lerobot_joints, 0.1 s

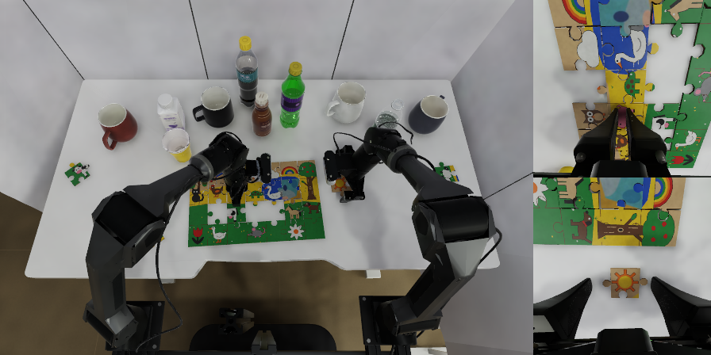R joints 7 109 -69 13 54 -95, 339 -220 21, -4 20 -98, 100 8 -2, 95. L joints -37 119 -87 2 61 50, 326 59 16, -1 -2 -100, -100 -3 1, 11. Camera 0 -8 850, 39 -1 -92, -1 -100 0
{"right_j1.pos": 6.7, "right_j2.pos": 109.3, "right_j3.pos": -68.8, "right_j4.pos": 13.3, "right_j5.pos": 54.1, "right_j6.pos": -94.6, "right_grip.pos": 95, "left_j1.pos": -37.5, "left_j2.pos": 119.1, "left_j3.pos": -87.2, "left_j4.pos": 1.8, "left_j5.pos": 60.9, "left_j6.pos": 50.0, "left_grip.pos": 11}

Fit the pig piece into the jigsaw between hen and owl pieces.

{"right_j1.pos": 6.7, "right_j2.pos": 109.6, "right_j3.pos": -67.2, "right_j4.pos": 13.0, "right_j5.pos": 50.6, "right_j6.pos": -93.9, "right_grip.pos": 96, "left_j1.pos": -37.6, "left_j2.pos": 118.3, "left_j3.pos": -88.6, "left_j4.pos": 2.1, "left_j5.pos": 63.1, "left_j6.pos": 49.9, "left_grip.pos": 15}
